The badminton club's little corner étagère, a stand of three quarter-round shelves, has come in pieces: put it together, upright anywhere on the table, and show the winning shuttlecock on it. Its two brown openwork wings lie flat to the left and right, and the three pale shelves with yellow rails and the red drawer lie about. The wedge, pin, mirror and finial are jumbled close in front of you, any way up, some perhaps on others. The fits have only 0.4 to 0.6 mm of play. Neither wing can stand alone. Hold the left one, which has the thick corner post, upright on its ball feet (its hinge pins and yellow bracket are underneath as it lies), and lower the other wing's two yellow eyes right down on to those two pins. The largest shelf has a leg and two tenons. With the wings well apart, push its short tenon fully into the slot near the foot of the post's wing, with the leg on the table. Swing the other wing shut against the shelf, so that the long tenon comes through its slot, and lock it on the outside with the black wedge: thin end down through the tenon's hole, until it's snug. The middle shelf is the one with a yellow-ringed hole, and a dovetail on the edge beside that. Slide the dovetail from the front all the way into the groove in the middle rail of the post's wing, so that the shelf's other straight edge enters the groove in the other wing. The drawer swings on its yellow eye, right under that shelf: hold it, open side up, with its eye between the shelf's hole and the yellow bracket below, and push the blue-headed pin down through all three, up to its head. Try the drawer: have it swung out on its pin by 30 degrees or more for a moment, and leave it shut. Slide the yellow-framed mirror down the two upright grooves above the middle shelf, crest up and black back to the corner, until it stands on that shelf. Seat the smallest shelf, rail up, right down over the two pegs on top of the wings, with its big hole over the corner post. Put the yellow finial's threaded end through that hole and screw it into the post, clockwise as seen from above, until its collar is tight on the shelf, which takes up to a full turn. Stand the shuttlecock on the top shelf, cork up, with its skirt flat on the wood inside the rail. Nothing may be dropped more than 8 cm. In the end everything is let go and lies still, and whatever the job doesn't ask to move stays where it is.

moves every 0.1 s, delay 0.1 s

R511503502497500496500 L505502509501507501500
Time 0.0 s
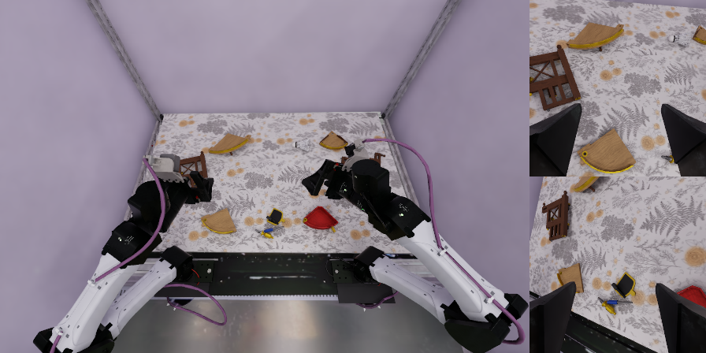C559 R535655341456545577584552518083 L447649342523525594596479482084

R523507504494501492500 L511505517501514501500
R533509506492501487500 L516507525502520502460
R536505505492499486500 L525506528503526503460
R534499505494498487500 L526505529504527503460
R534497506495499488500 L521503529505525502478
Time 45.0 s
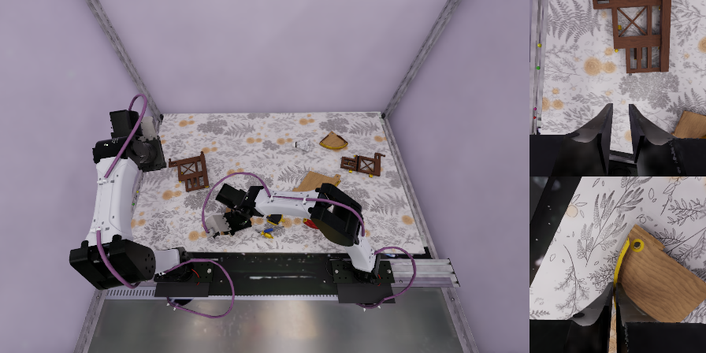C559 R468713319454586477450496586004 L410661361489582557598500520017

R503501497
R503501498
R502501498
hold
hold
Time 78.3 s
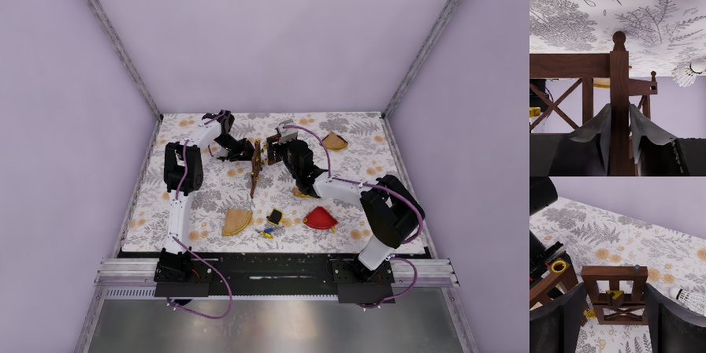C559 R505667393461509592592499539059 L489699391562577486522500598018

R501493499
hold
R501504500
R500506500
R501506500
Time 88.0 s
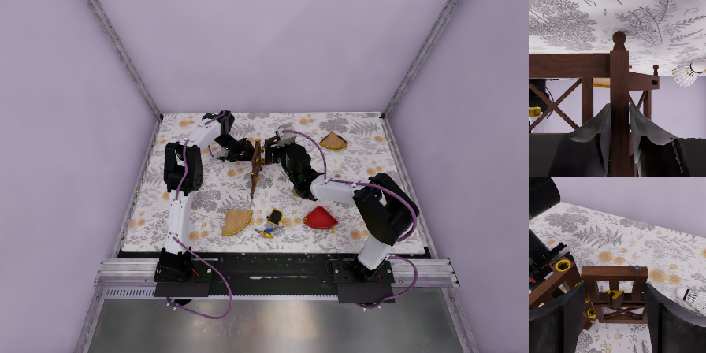C559 R503670392462507592593501538059 L489699391562577486522500598018

R497516502
R497516502
R500500500500500500490
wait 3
R500500501
R499500501499499499490
R499502501
R499504501
R499506501
R499509501
R498511501
R498513501
R499515501
R500500500500500500490
hold
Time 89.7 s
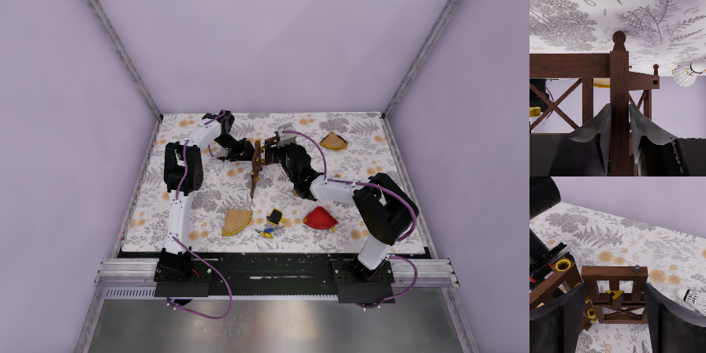C559 R503671392462506592592501538059 L489699391562577486522500598018

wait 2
R499501501
R499501501499500499490
R499503501
R499505501
R499507501
R499509501
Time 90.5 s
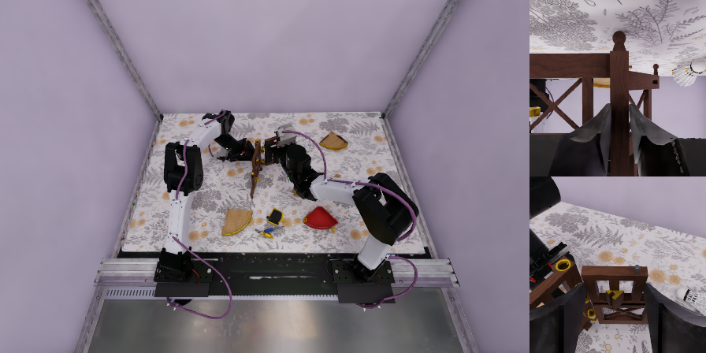C559 R503671393462507592592501538059 L489699391562577486522500598018

R499511501
R499513501
R499515501
R499517501
R499517501
R499514500
R500504500
R500505500
R501505501
R500505501
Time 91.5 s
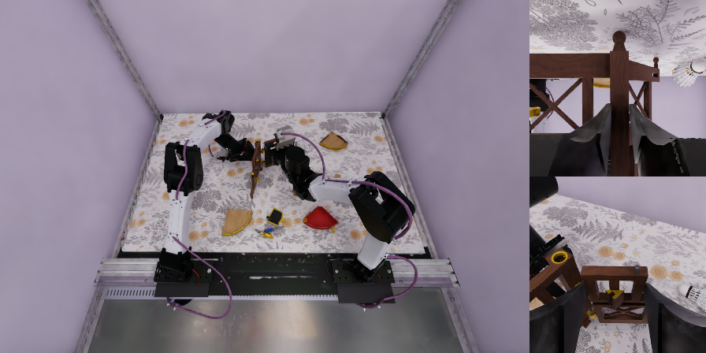C559 R503674393462508592592500539059 L489699391562577486522500598018

R500504501
R500504501
R500500500
hold
hold
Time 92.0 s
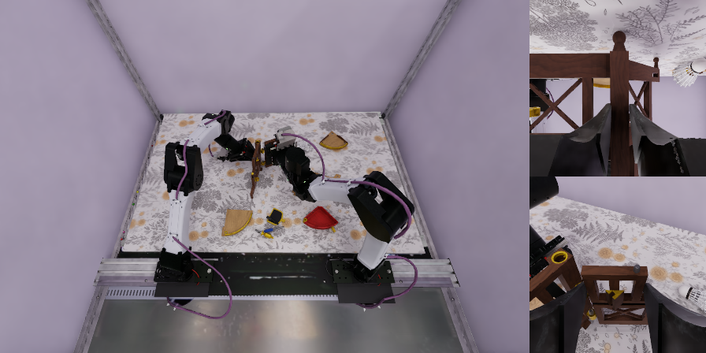C559 R503674393461507592592500539059 L489699391562577486522500598018

hold
R500500500500500500516
R500500500500500500516 L501501500500500501490
R500500500500500500515
R499494501
R499493501
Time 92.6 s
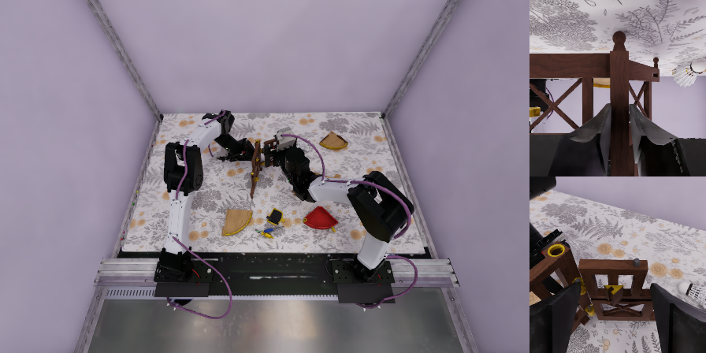C559 R503676392462509592592500539073 L489699391562577486522500598018

R499493501
R499493501
R499494501
R500494501
R500494501
R499494501
R499494501
R499494501
R499494501
R499494501
R499494501
R499494501
R499494501
R499494501
R499495501
R499495501
R499496501
R500497501
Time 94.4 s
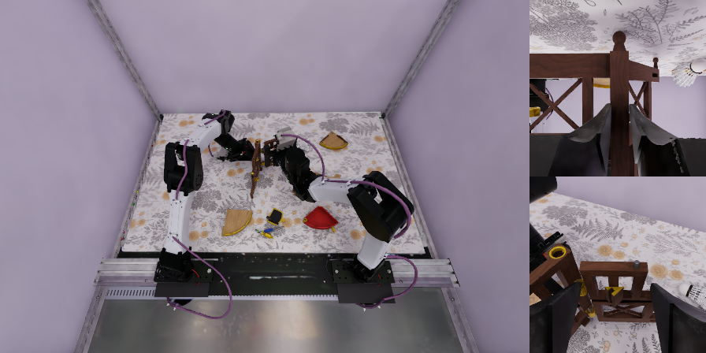C559 R503675392462508592592500539073 L489699391562577486522500598018

R500497501
R500497501
R499498500
R499498500
hold
hold
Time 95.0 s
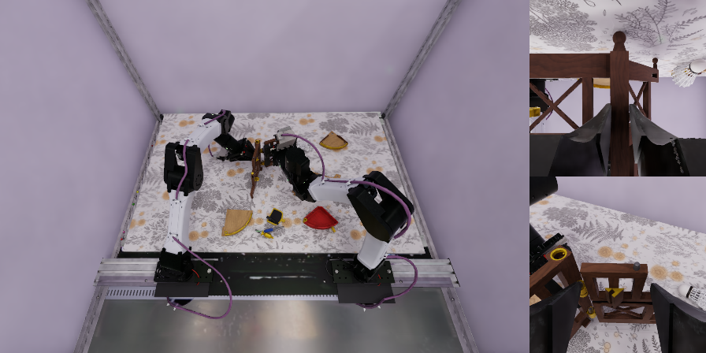C559 R503675393461507592592500539073 L489699391562577487522500598018

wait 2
R502500495
R503499490
R506499484
R509499479
R511500472499499499500
R511500469499499498500
R512504472496495495460
R514510476494492492460
